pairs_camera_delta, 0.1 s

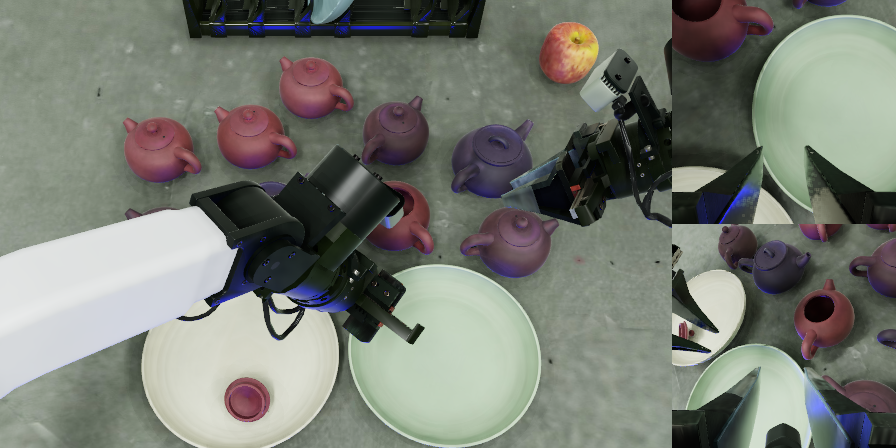R 170 -29 674, -76 23 61, 46 -47 75, 26. L 29 70 697, 36 25 90, 73 52 -44, 25. Camera 724, 1 -52 -85

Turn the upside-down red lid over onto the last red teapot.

R: position x=-22 y=-6 z=-18 rotation rx=-5.0 ry=-5.7 rz=+1.8 grip=+1 | L: position x=-25 y=+14 z=-11 rotation rx=-2.7 ry=-6.5 rz=-4.4 grip=+1
